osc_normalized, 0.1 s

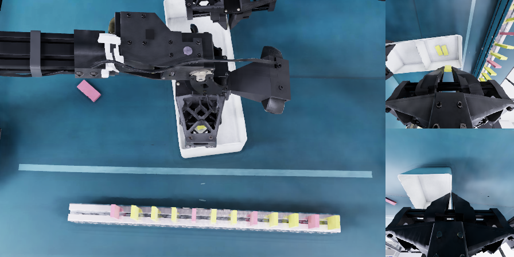R 246 -49 65, 0 -1 -100, 12 -99 1, 2. L 54 4 127, 0 0 -100, -100 -2 0, 19. Camera -167 6 798, 27 1 -96, 1 -100 -1

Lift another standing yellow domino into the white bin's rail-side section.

[0.001, -0.002, 0.000, 0.000, 0.000, 0.000, 1.00, 0.002, 0.000, -0.117, 0.008, 0.003, 0.004, 1.00]
